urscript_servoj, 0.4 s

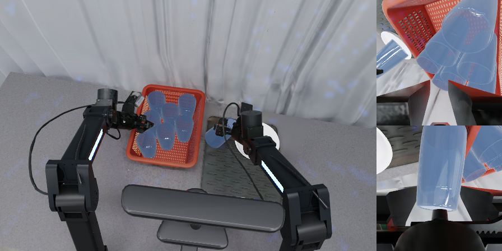R joints 14 111 76 -7 -9 22, 503 -94 188, 64 33 -69, -7 92 38, 63. L joints 6 114 88 -38 39 14, 471 190 209, 38 -59 -71, 40 80 -45, 24. Camera 2 22 1048, 49 3 -87, 10 -100 2
servoj([0.2497, 1.9391, 1.3334, -0.1284, -0.1543, 0.3868]) # right
rq_move(63) # right
servoj([0.1020, 1.9856, 1.5376, -0.6669, 0.6874, 0.2500]) # left
rq_move(182) # left

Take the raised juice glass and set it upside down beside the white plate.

servoj([0.2786, 2.1093, 1.5407, -0.1189, -0.0115, 0.2239]) # right
rq_move(188) # right
servoj([0.0832, 1.9976, 1.5381, -0.7421, 0.5147, 0.3683]) # left
rq_move(186) # left
